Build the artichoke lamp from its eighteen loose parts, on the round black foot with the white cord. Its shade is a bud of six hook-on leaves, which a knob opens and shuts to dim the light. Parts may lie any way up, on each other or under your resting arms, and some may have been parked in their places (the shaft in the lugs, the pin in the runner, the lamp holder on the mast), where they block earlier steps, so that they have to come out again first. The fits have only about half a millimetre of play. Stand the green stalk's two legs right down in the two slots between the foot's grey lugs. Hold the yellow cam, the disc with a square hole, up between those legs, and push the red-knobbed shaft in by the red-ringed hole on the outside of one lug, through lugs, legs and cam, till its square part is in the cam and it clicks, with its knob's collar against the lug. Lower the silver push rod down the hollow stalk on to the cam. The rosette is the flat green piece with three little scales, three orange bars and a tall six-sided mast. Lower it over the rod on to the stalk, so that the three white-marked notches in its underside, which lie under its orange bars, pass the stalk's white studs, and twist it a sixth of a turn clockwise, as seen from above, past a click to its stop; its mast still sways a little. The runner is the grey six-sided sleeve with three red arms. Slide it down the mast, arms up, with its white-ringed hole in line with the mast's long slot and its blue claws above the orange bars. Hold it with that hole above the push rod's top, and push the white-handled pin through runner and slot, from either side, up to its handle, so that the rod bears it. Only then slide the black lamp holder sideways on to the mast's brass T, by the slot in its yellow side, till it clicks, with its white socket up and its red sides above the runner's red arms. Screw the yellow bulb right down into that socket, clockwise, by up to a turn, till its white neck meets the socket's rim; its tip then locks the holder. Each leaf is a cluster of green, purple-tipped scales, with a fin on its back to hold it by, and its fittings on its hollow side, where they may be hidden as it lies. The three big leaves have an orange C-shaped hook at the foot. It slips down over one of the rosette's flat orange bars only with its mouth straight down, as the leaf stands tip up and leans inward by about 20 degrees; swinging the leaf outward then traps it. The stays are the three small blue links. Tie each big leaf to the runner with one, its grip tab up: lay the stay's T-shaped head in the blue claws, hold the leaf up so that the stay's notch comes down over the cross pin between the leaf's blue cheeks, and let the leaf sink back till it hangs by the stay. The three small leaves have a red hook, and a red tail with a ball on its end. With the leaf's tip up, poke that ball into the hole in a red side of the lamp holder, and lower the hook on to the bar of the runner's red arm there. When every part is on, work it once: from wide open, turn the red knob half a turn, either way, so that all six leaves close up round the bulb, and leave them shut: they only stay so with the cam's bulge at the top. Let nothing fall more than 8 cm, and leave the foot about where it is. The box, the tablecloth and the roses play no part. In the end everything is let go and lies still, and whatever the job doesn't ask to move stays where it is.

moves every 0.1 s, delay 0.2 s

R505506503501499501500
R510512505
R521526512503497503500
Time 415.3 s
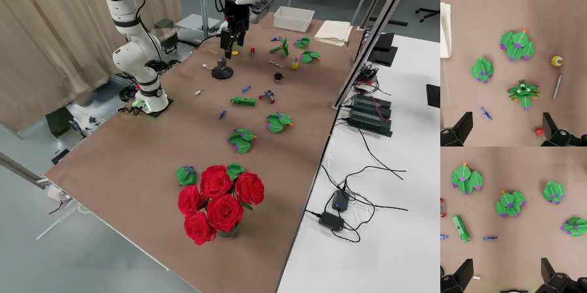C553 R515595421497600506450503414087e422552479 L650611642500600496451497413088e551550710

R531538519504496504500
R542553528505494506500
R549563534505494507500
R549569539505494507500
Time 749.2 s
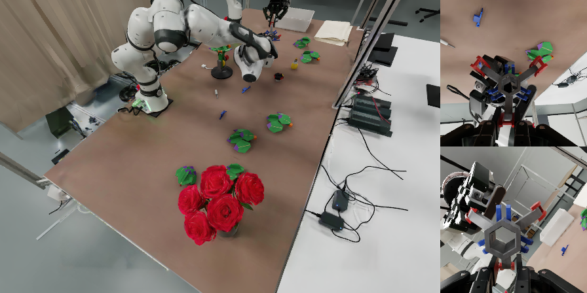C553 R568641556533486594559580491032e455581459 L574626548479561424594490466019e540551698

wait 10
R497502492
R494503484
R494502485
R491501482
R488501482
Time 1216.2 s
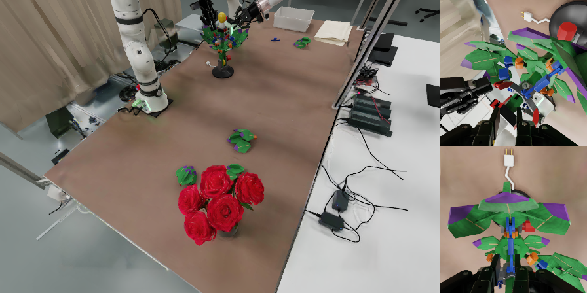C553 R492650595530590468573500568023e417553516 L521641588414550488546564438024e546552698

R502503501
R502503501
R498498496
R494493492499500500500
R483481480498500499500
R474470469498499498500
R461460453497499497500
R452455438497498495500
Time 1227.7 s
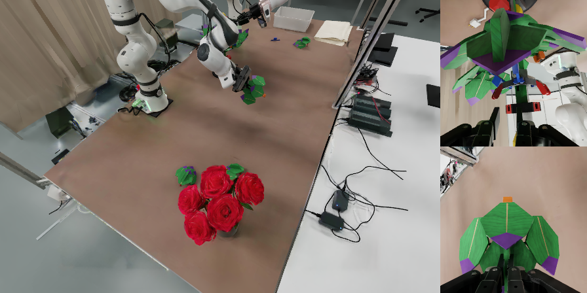C553 R540671486560572535446569452008e417550492 L522640589411543487506483402024e548553697

R460460583533512519492 L500494501475510503500
R454461581532511522492 L500494501477509503500
R450463579531511524492 L500494501479508503500
R444464576530510527492 L500494501482506503500
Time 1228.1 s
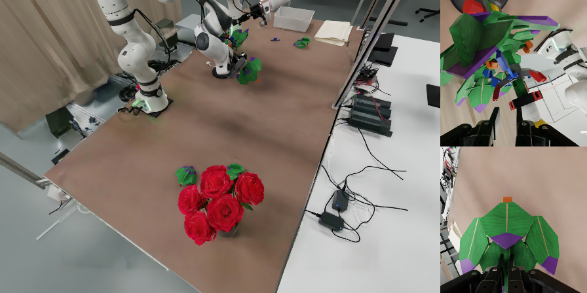C553 R534659512555565553430570487008e406548497 L522639590409540487495458409024e549553697

R440466573529509529492 L500494500484505503500
R436468568526508530492 L500495501487504503500
R434471563524507531492 L500495501489504503500
R436474556521505530492 L500495501490503503500
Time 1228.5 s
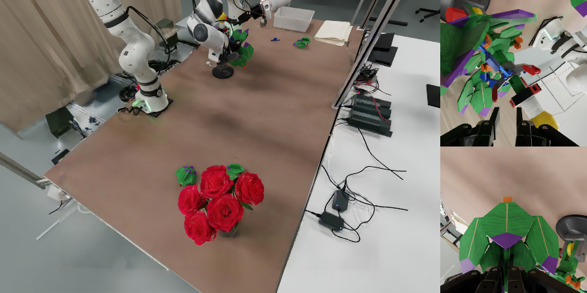C553 R522649537544558568414548516008e393548500 L522639590409538486489445417024e549553697

R438478550518504529492 L500495500490503503500
R445482542514504526492 L500496500493502503500
R450485537512503524492 L499496500495501503500
R465490533507502517492 L499496500497501503500
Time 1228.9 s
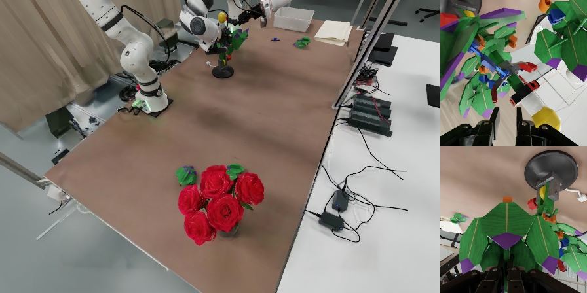C553 R508642555532552579405517527008e383550501 L523638590408537486486438422024e550553697

R478494530504501511492 L499496500497501503500
R488497524502501506492 L499496500497500503500
R494498519501501504492 L499496500498500503500
R497498511500502503492 L499496500498500504500
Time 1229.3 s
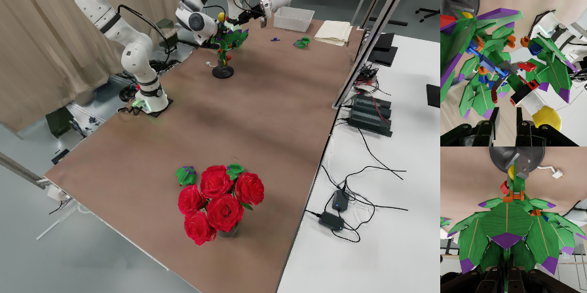C553 R501640565526550583404503528008e378551501 L523638590408537486486437423024e550553697

R498499506500502503492 L499496501498500503500
R498499503500502503492 L499496501498500503500
R498500502499501503492 L499496501498500503500
R498500501499501503492 L499496501498500503500
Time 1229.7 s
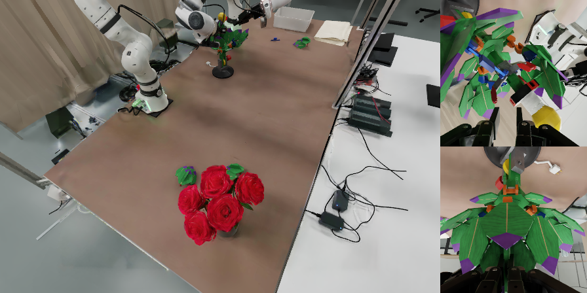C553 R500639567526550583404503529008e378551501 L523638590408537486486437423024e550553697

R498500501499501503492 L499496501498500503500
R498500501499501503492 L500497501498500503500
R498500501499501503492
R498500501499501503492
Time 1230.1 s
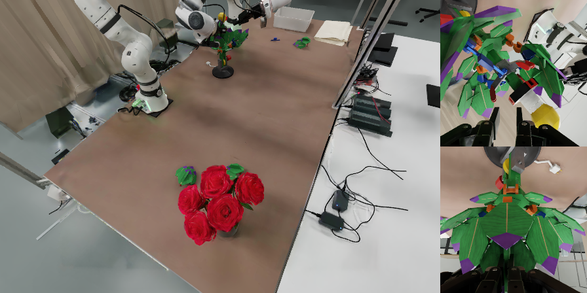C553 R501639567526550583404503529008e378551501 L523638590408535486487436424024e550553697

R498501501
R498501500 L498500499
R498501499 L498500499
R498501498
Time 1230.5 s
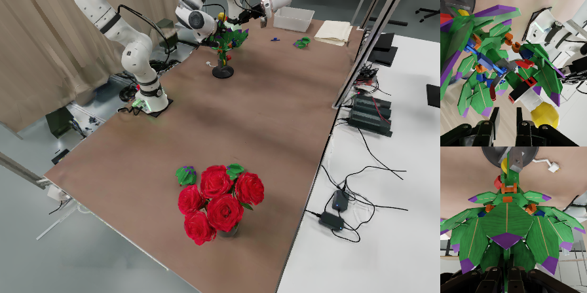C553 R500639568526550582404500530008e378551501 L523637590407534485488436425024e550553697

R498501498
R498501498
R498501498
R498501498
R498501498
R499500498
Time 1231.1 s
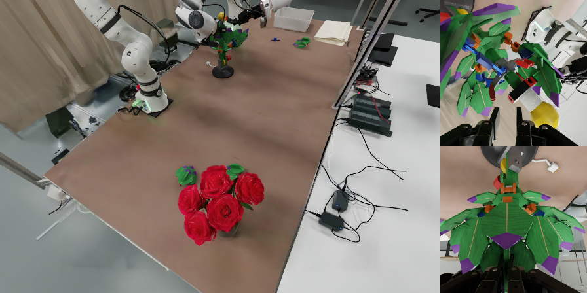C553 R500639568526551582404500530008e378551501 L522637590407534485488435425024e550553697

hold
hold
hold
hold
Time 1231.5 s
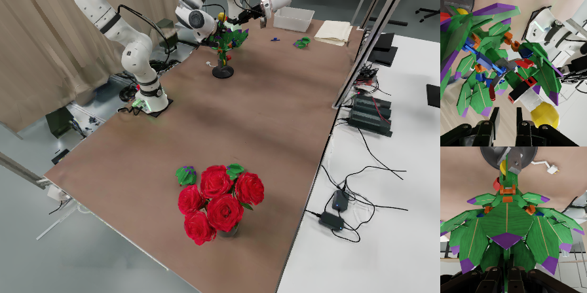C553 R500640568525551582404500529008e378551502 L522637590407534485488435425024e550553697

hold
hold
hold
hold
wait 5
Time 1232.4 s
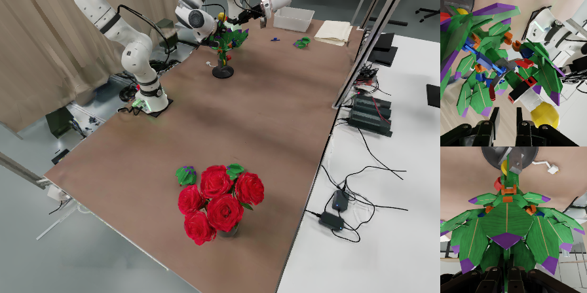C553 R500639567526551582404501529008e378551502 L522637590407534485488435425024e550553697

hold
R499504500
R499507500500501501492
R499507500
R499506499
R500505499
R501504499
R501504500
R501504500
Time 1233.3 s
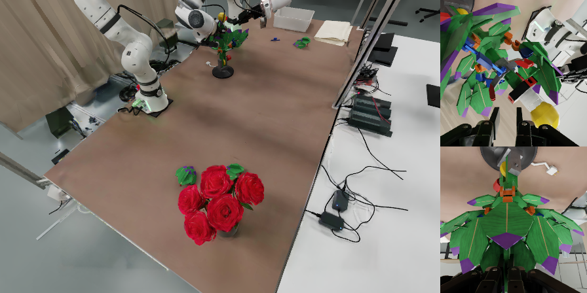C553 R500640567525552582404500530008e378551502 L522637590407534485488435425024e550553697

R501504500
R501504500
R501504500
R501503500
R501502500
hold
R502500501
R502500501
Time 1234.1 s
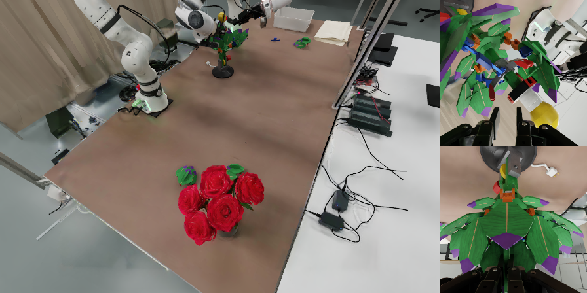C553 R500641567526552581405500530008e378551502 L522637590407534485488435425024e550553697

R502500502
R502500502
R502500502
R502500501
R502500501
R502500502
R502500502
R502500502
R502500502
R502500502
R502500502
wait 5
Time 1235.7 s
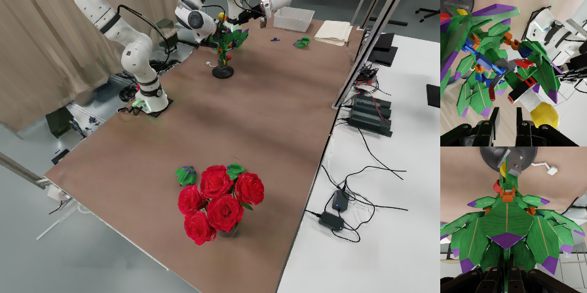C553 R500640567526552582405500531008e378551502 L522637590407534485488435425024e550553697

hold
hold
hold
hold
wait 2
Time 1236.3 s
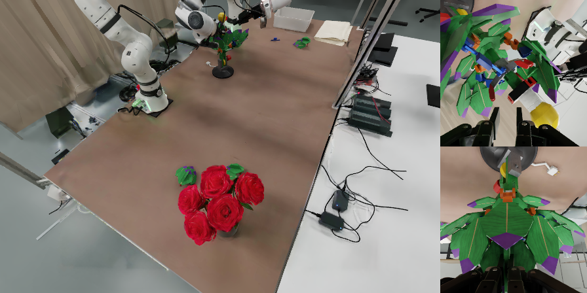C553 R500641567526552582405500530008e378551502 L522637590407534485488435425024e550553697

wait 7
R500500499
R500502499
R500504499
R500506499
R499507499
R499508499
R499507499
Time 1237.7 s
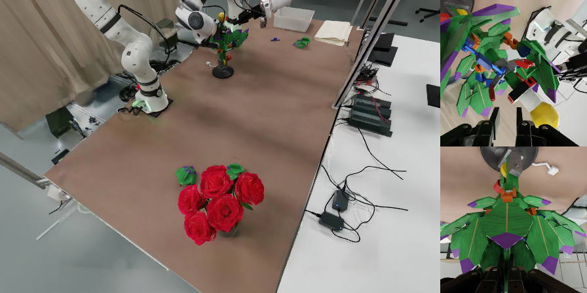C553 R500642567526551582405500531008e379551502 L522637590407534485488435425024e550553697

R499505499
R498504499
R499503499
R498502499
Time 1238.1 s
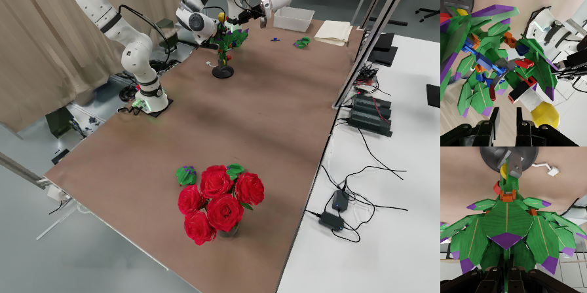C553 R500643568526551582405500530008e380551502 L522637590407534485488435425024e550553697

R498502499
R498502499
R499502499
R499502499
R499502499
R498502499
R498502499
R498502499
R499503499
R498505499
R498506499
R498507499
R499505499
R499504499
